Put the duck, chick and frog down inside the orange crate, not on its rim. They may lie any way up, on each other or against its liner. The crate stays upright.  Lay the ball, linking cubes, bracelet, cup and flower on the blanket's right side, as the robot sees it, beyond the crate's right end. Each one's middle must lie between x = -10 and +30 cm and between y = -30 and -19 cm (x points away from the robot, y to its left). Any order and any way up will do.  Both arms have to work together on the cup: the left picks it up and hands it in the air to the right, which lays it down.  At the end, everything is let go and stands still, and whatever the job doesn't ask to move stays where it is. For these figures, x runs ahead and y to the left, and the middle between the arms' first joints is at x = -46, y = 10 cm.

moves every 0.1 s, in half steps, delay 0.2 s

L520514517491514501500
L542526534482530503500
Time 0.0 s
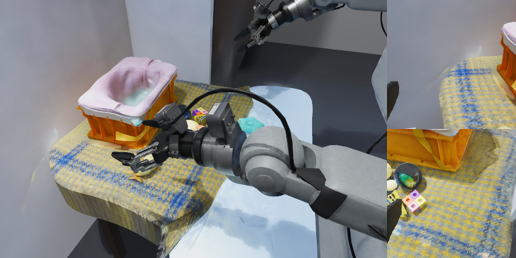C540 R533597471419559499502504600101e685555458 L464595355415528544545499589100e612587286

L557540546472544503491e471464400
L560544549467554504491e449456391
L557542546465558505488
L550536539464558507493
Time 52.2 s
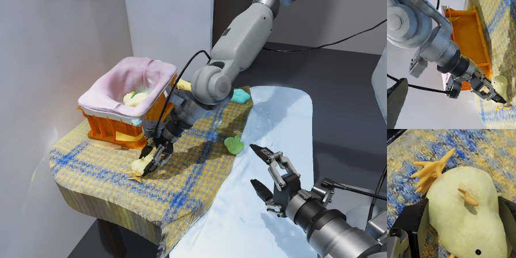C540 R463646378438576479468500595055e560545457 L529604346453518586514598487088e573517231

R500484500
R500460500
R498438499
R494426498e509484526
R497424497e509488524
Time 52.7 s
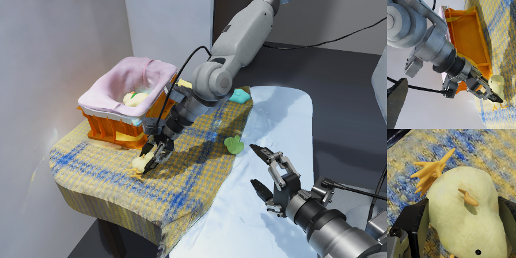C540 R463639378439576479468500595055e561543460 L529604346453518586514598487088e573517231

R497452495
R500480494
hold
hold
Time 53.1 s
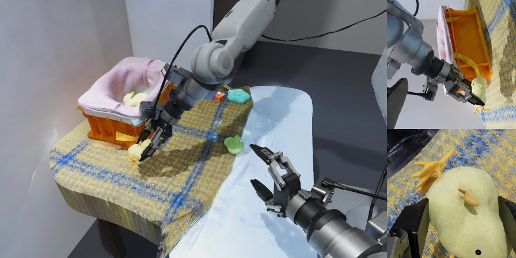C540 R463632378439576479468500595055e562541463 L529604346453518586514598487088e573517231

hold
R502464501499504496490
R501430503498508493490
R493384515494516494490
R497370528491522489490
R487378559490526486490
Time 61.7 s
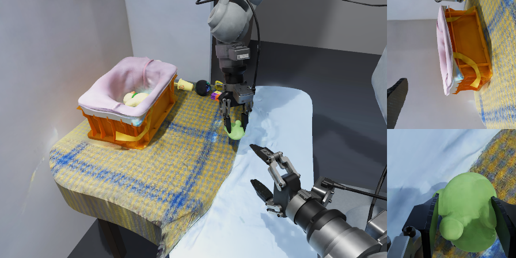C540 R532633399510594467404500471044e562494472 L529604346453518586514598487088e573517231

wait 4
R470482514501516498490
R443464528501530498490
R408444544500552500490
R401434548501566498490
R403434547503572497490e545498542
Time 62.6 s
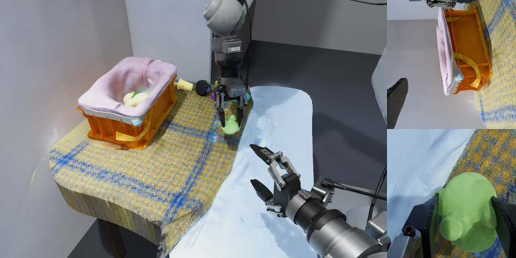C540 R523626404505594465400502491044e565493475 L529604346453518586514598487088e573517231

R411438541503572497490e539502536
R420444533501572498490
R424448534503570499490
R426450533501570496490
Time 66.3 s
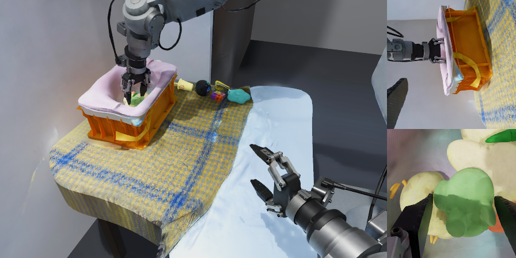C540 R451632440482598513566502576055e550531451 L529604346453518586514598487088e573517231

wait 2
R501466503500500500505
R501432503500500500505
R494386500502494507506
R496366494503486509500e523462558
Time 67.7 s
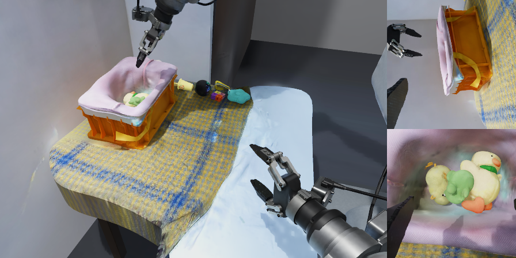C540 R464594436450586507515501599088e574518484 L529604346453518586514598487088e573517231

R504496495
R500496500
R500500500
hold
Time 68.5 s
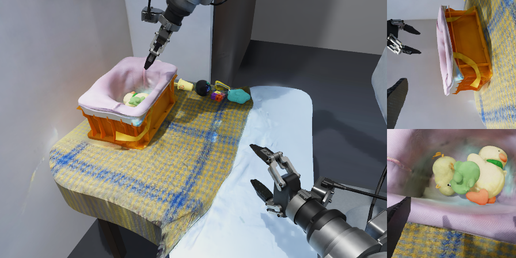C540 R467595435450586506513500599089e577516486 L529604346453518586514598487088e573517231

hold
hold
hold
hold
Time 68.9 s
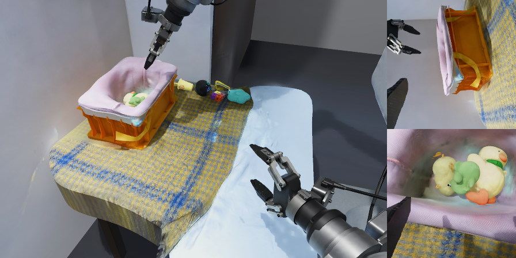C540 R467595435450586506513500599089e577516486 L529604346453518586514598487088e573517231

hold
hold
hold
hold
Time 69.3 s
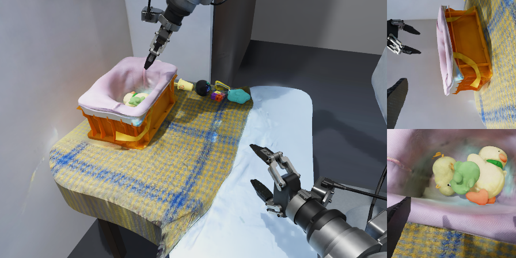C540 R467595435450586506513500599089e577516486 L529604346453518586514598487088e573517231

done
